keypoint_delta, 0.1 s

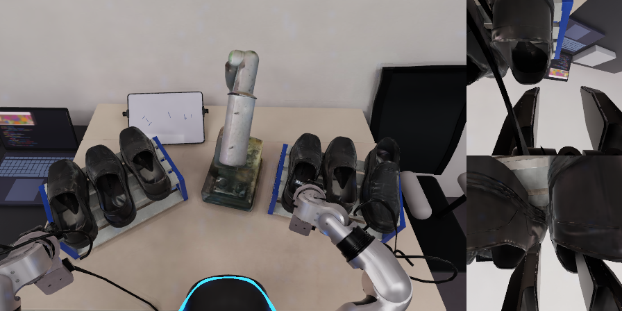R 223 626 379, 32 68 66, -91 5 40, 26. L -385 573 228, -44 68 59, -82 -5 -56, 34. Camera 837, 2 79 61, 100 -2 0

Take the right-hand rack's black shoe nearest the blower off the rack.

R504511508506498498497499502 L500500500496500498504500503
